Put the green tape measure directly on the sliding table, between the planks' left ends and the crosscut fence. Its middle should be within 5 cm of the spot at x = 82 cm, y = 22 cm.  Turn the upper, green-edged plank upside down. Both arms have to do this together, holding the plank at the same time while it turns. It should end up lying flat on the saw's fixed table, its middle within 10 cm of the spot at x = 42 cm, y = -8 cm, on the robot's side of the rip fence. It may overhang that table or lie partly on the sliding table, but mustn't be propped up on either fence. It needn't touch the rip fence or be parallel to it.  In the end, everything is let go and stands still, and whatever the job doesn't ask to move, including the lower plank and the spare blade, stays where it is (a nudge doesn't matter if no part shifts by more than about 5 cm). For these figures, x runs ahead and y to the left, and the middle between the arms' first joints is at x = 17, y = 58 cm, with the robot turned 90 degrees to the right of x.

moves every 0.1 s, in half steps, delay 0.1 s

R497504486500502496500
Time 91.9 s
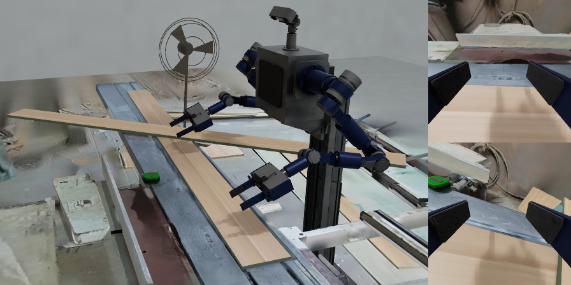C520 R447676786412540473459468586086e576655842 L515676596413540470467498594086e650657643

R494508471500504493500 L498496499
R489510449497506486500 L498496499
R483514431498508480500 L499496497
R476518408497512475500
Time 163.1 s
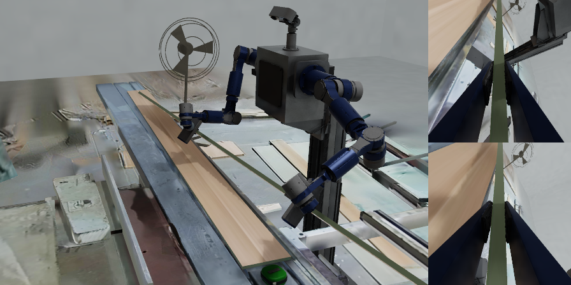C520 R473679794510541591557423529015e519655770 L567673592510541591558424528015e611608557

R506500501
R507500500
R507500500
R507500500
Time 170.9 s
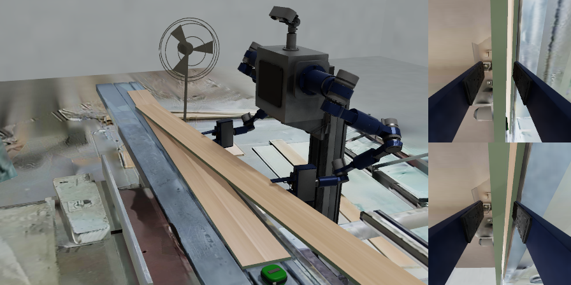C520 R481702829414501448502600499043e588647845 L554698669402501478501600497043e665643655

R493500496 L490500497e501496510
hold
hold
hold
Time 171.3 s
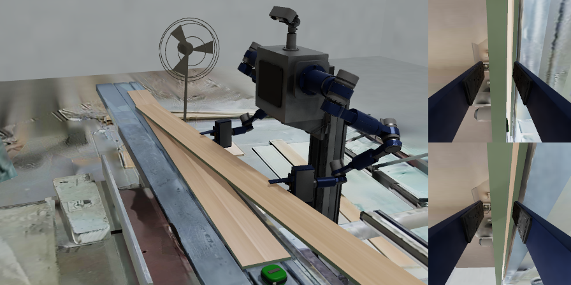C520 R479702829414501448502600499043e587648845 L553698668402501478502600497043e665643655

R500500500500500500460 L500500500501502498460
R500500500500500500460 L502500501501502498460
R500498500500500500481 L500500500500500500482
R500500500500500500485 L500500500500500500486
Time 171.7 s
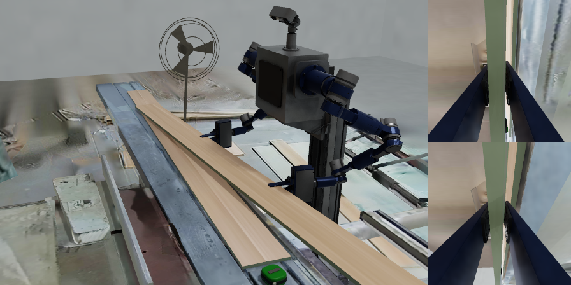C520 R479702829414502448502600499015e587648845 L552698668402502478502600498015e665642655

R500500500500500500485 L502500501500500500486
R500500500500500500485 L500500500500500500486
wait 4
R500496500 L500498500
R500494500502500497490 L500494500502500497490
R498488499502500492490 L499490502502500492490
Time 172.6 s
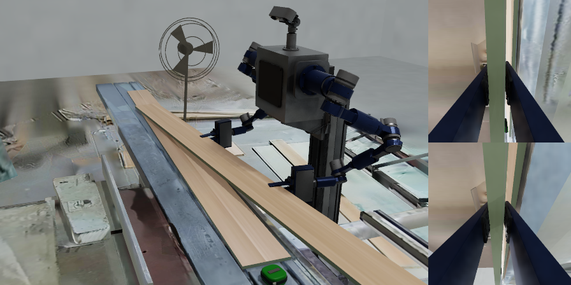C520 R479702829414502449503600500015e588647845 L552698668402502478503600498015e666642656

R498484499502500492490 L500486500502500492490
R498476496503500490490 L497476498505500491490
R496466495503500490490 L495468497506500490490
R494458491501500494490 L494464491502500492490
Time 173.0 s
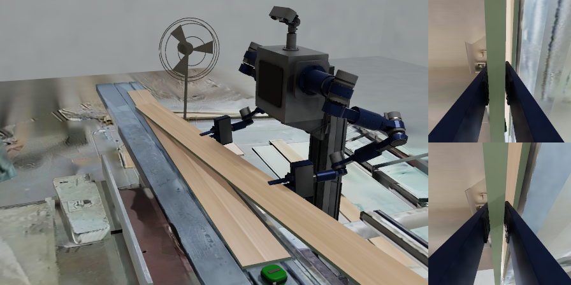C520 R479699829415511449511599503015e593641848 L552695668403511479511599502015e670636657

R490456485502500497490 L489458487
R486452480 L482450480500500500490
R485450479 L478448478
R479452469498500499490 L473452467500502500490
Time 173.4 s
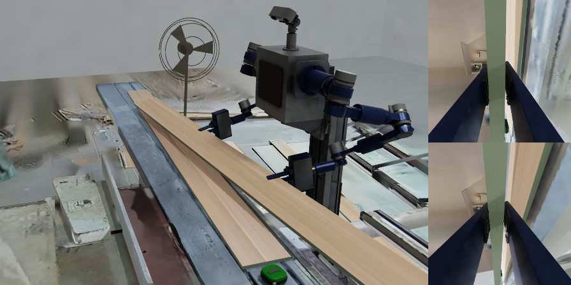C520 R477691826415515450515599505015e597634850 L550688666403516480515599504015e674629658

R475456459 L466458456e508480510
R472468450500500500490 L461468448e499494513
R468476445 L457478444499502502490
R467482443499500502490e476498528 L453482439
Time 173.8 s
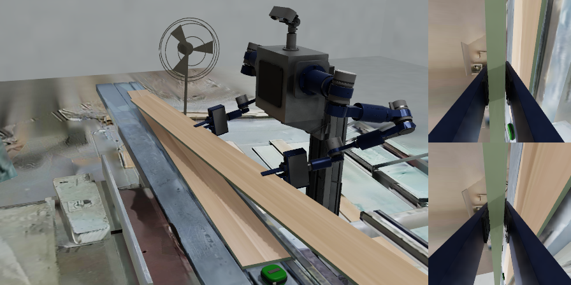C520 R471684819414517452516599506015e598632853 L543681657403517482516599505015e675627659

R465484442499502502490e470500531 L454484437
R466486440 L455486435500500500490
R467484438498500499490 L454484437
R466484440 L454484437499500502490
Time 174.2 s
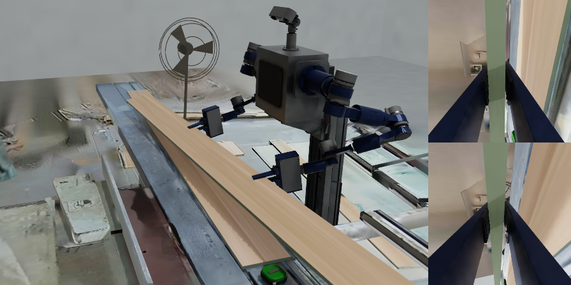C520 R463683807413517453516598506015e592633857 L533680645403518484517598505015e672632658

R466484440 L452486436
R467484438499500502490 L453484434499502502490
R468482436 L453482434
R468482436500500500490e446526512 L453482434
